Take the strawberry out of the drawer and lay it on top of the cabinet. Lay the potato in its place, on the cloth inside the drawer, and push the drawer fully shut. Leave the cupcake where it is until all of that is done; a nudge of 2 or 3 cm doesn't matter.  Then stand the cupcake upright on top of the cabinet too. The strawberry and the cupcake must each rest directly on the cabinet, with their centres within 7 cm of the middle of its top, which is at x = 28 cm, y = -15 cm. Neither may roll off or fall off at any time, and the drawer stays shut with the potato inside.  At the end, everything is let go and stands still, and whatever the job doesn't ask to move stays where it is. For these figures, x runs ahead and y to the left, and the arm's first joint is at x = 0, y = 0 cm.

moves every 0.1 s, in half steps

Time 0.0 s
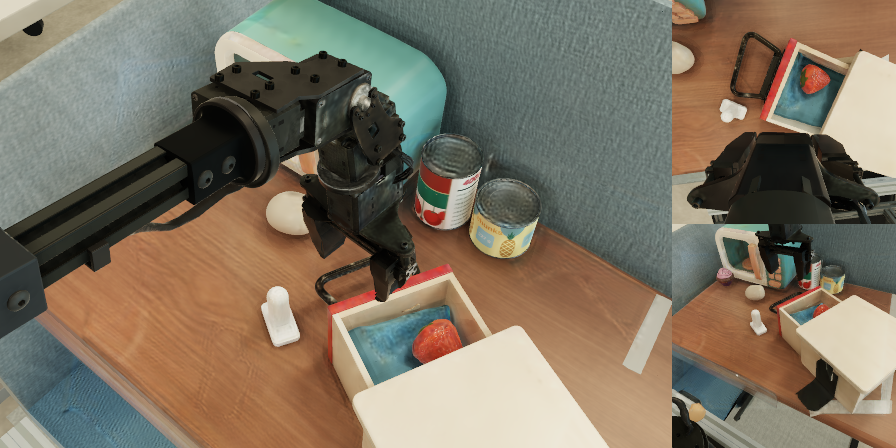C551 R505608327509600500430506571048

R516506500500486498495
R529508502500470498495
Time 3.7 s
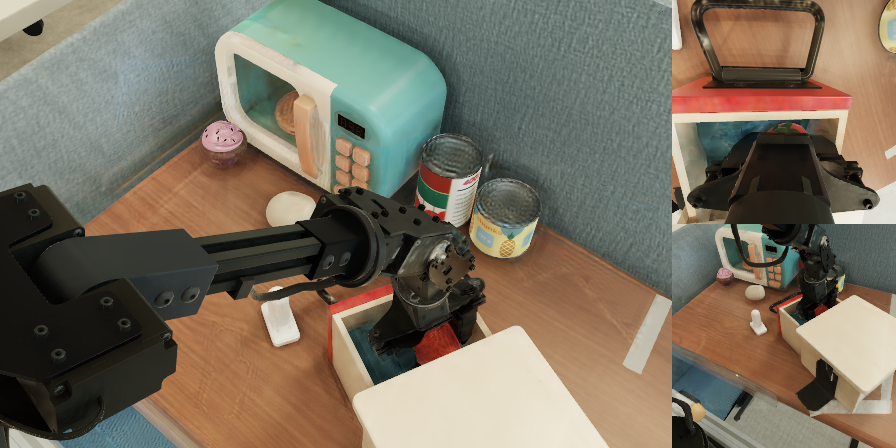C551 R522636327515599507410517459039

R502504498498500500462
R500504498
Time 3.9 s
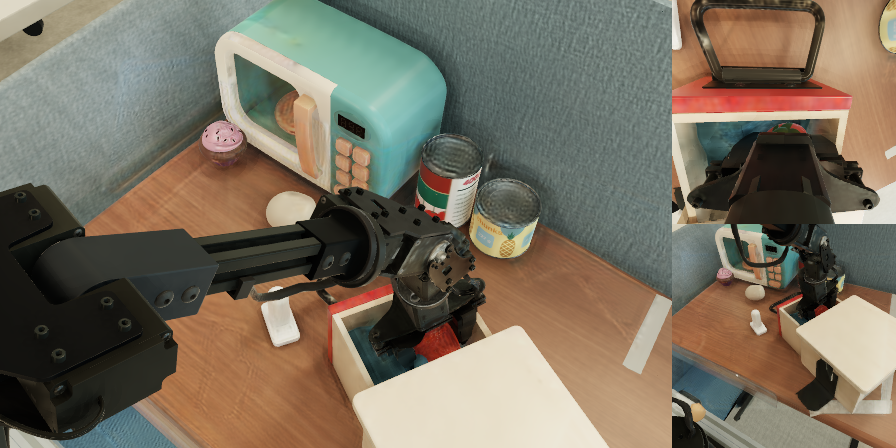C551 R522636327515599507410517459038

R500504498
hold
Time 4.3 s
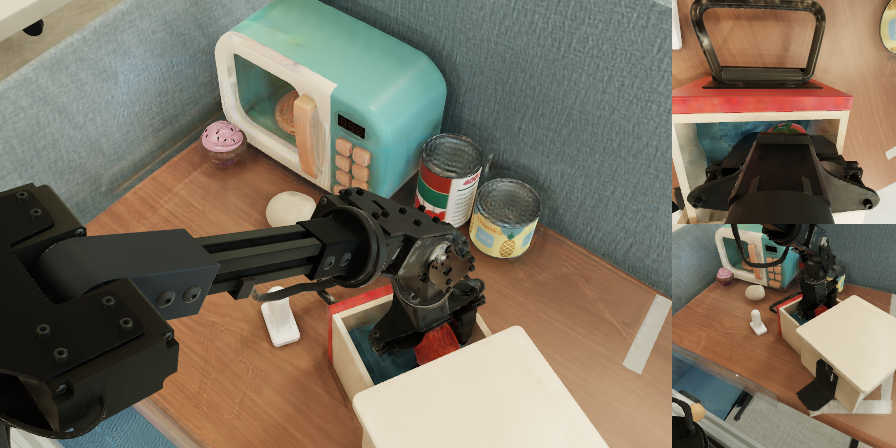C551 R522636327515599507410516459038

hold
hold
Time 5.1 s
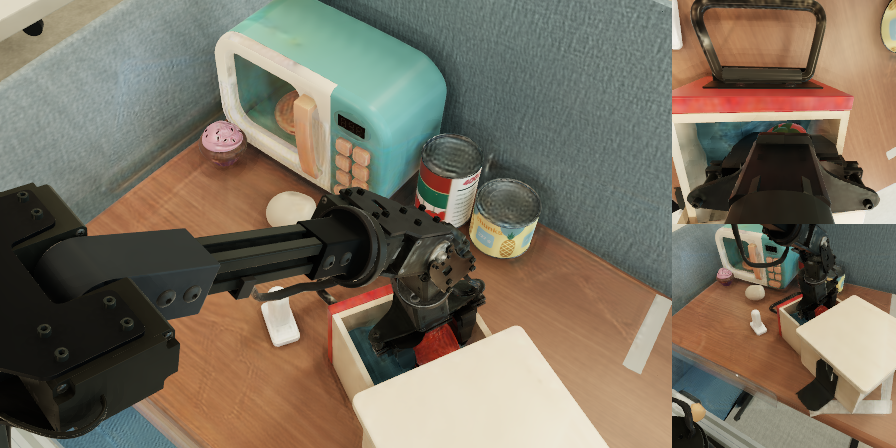C551 R522636327515599506410516459038

R491428523504500499490
R490406529508502498490
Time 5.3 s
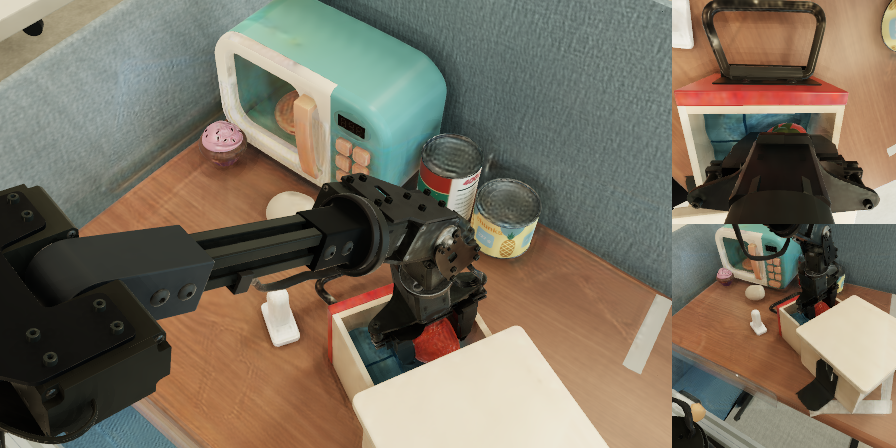C551 R521631327512599504410513459038

R506398509515508501490
R515408486517512504490
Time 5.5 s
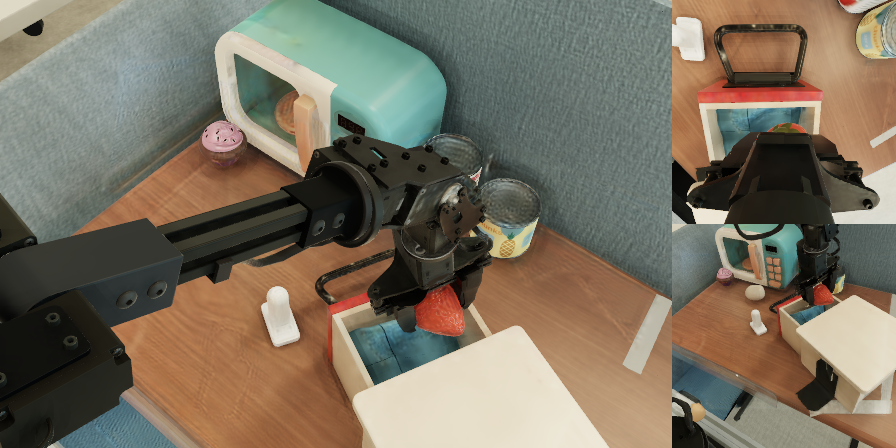C551 R521622329510599508408513463038

R535426449523520511490
R553438418528528514490
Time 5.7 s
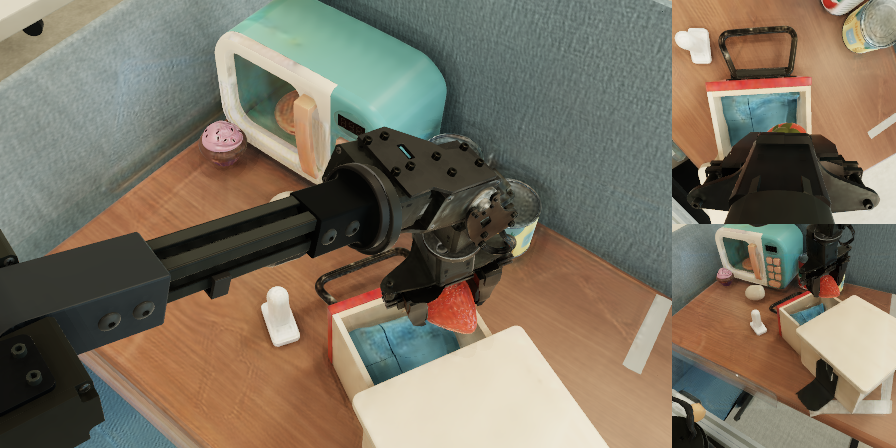C551 R524617324505599515405509470038

R561464400527534518490
R561484398527532518490
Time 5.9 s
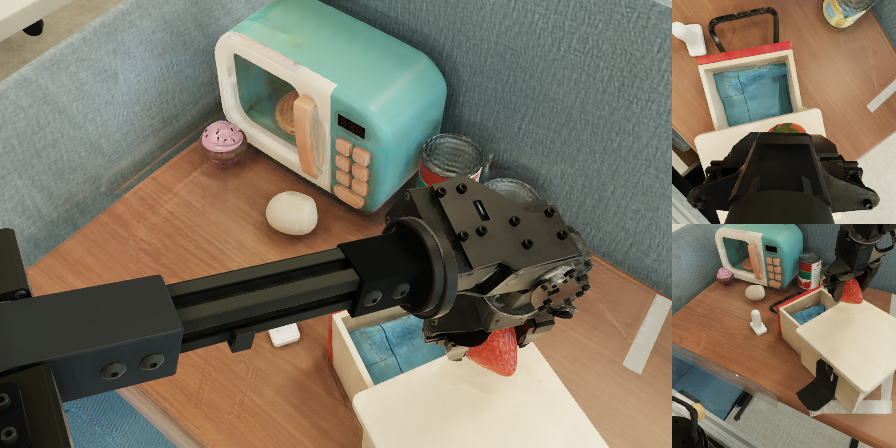C551 R529614314500597525402505482038

R548502415520524514490
R540508431514516507490
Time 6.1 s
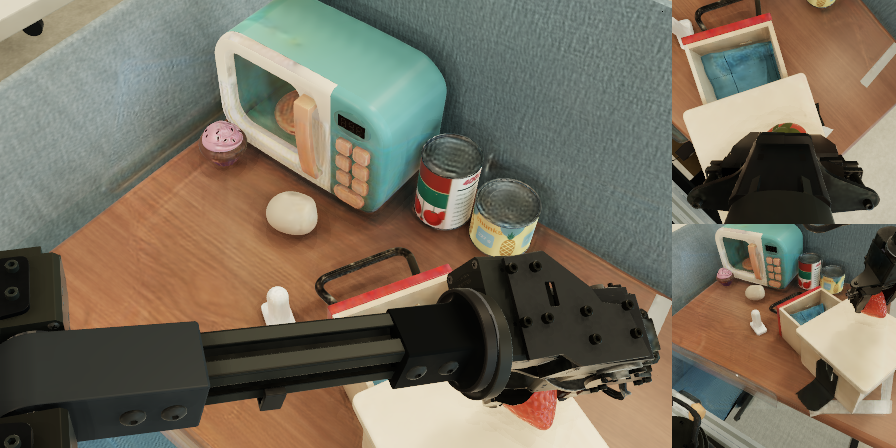C551 R533614307499596529401503489038

R520518463509508504490
R510522481504506501490
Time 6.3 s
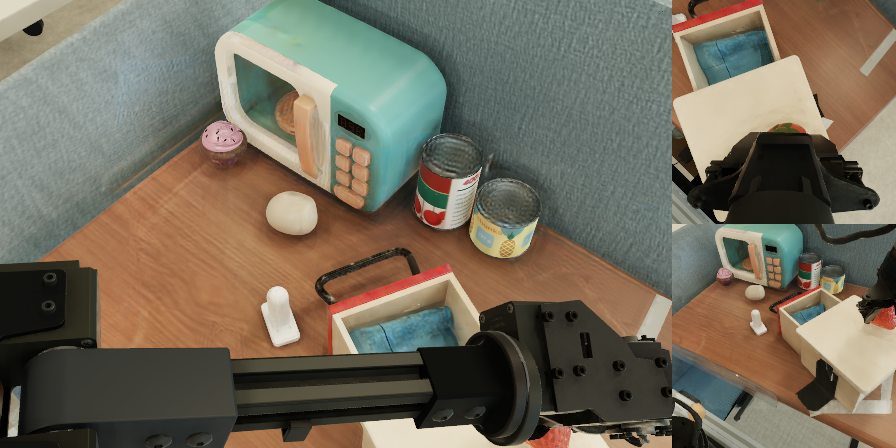C551 R536617302497595532400500492038

R505516495
R500512500
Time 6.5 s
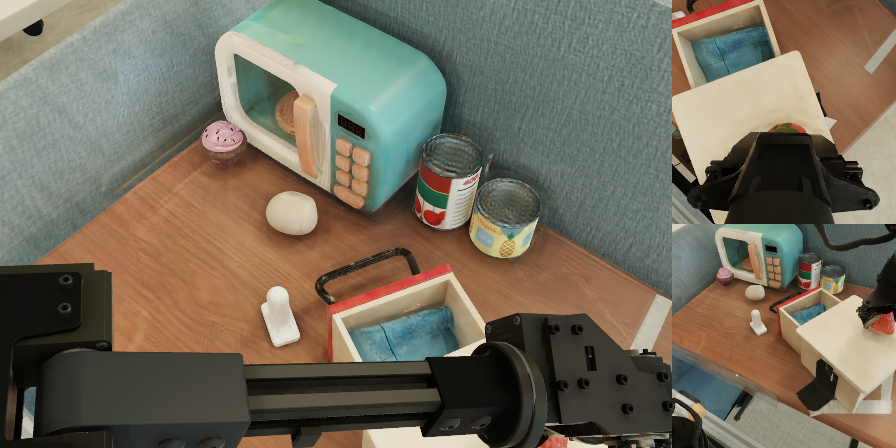C551 R535619302496595532400498492038

hold
hold
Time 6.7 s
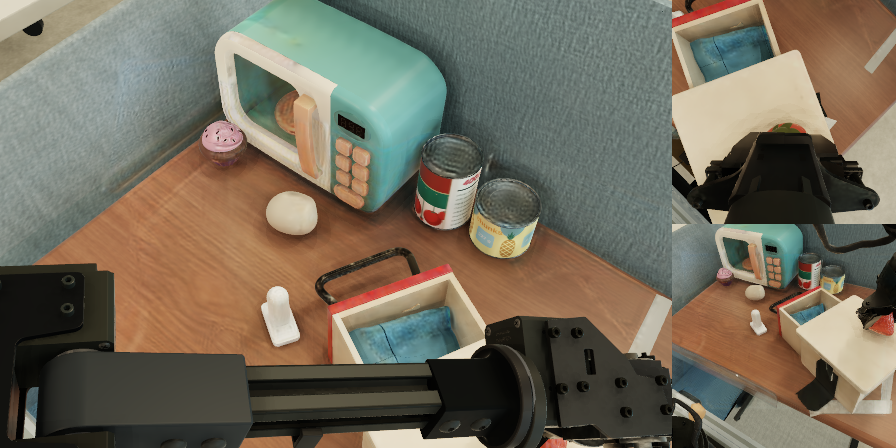C551 R536619302496594533400499492038

R502496502
R502496502
hold
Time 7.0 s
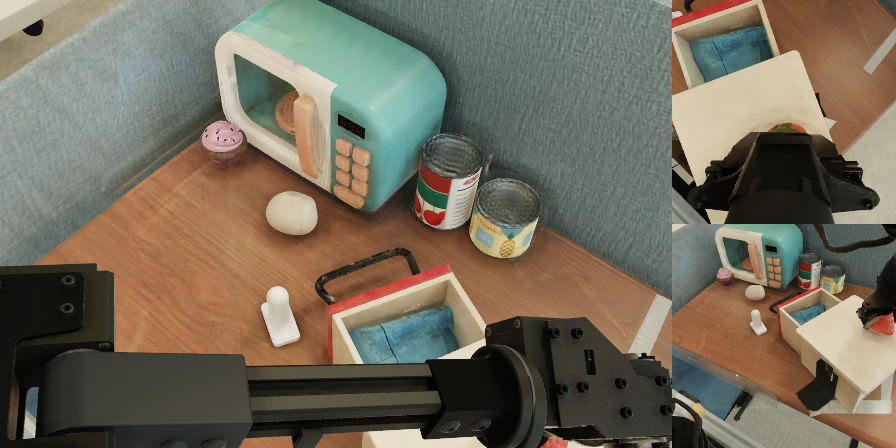C551 R536619302497594533400499492038

hold
R500498500500500500514
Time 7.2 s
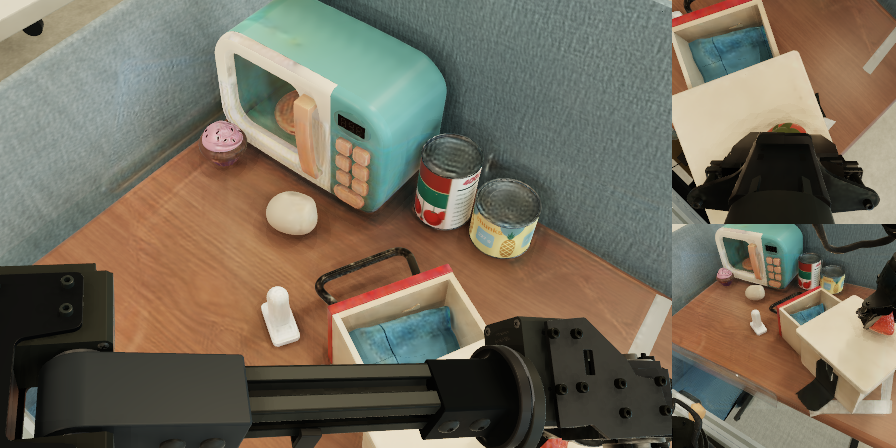C551 R536619302497594533400499492039

R500498500500500500511
R500498500500500500509
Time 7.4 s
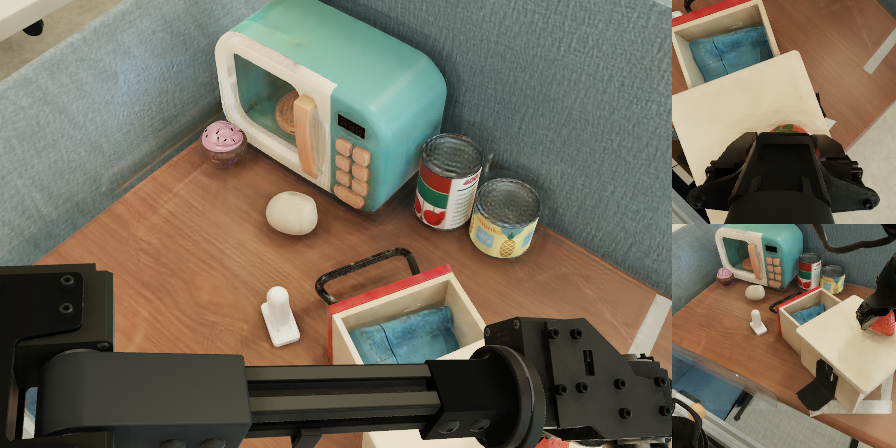C551 R536620302497594533400499492046

hold
hold
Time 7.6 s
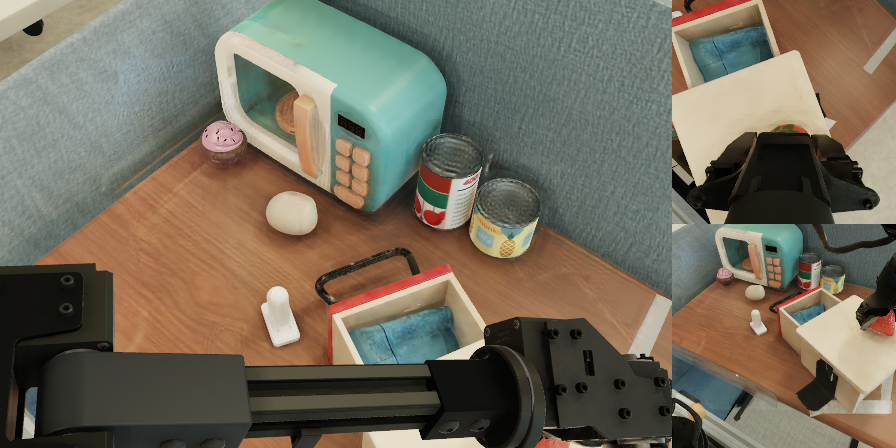C551 R536619302497594533400499492047

hold
R502478498
R502456498498500498500
R492456510497496497500
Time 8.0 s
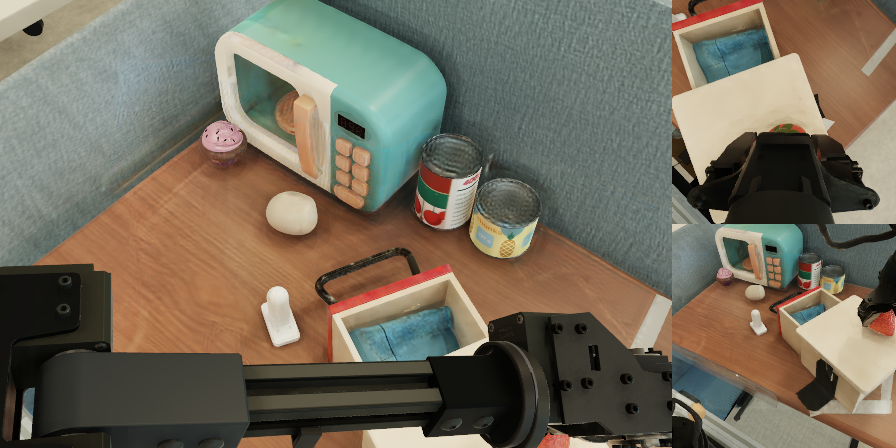C551 R536617302497594534400500491047

R485462524499492496500
R459486553494480493500
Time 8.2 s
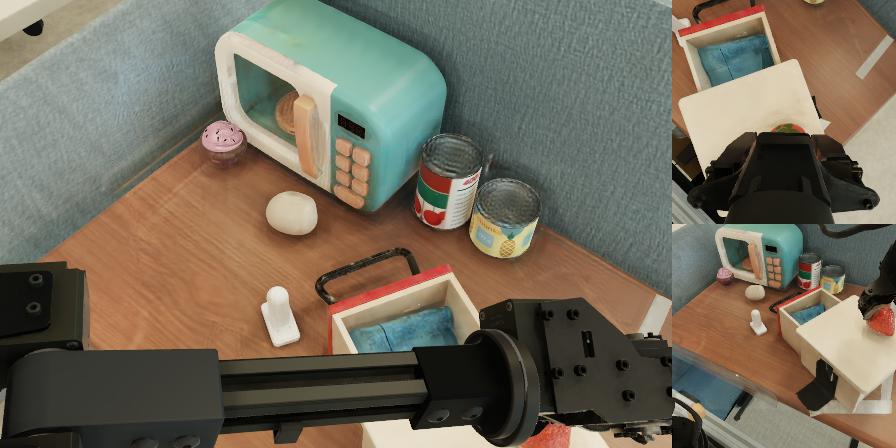C551 R535614303498594533401502489047

R438504578491470488500
R419516601489456480500
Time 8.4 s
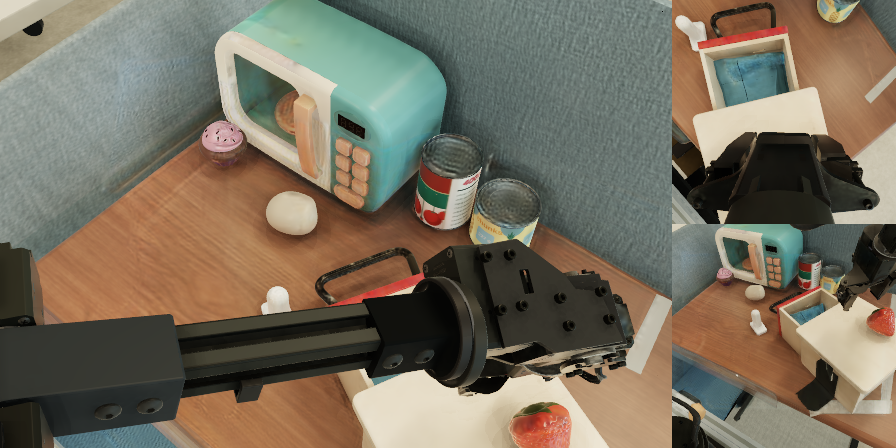C551 R528615312499595530403507477047

R416522606488444476500
R414530608486438475500
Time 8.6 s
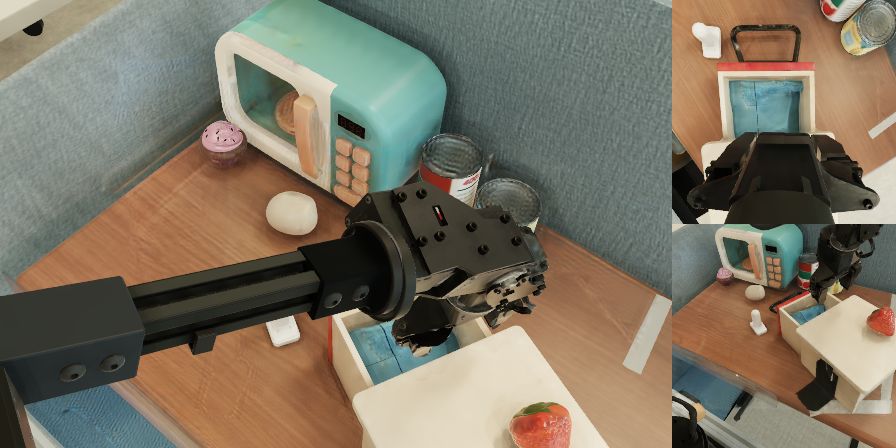C551 R521617322503596526410514460047

R416538608484436473500
R414536610485434473500
